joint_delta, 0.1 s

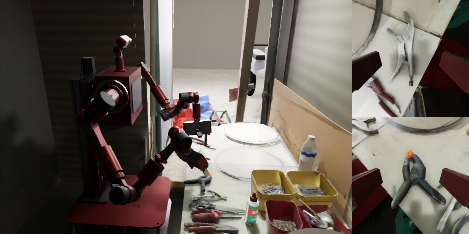R joints 133 -55 -100 -106 63 106 -14, 492 -335 80, 38 39 -84, 71 -70 0, 92. L joints -129 -119 148 -78 -22 110 -3, 484 -57 75, 6 -16 -98, -94 -35 0, 92. Torso joints 425. Base. Camera 468 -1486 773, -7 94 -34, 100 8 0

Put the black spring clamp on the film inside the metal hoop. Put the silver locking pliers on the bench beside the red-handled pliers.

B507499501
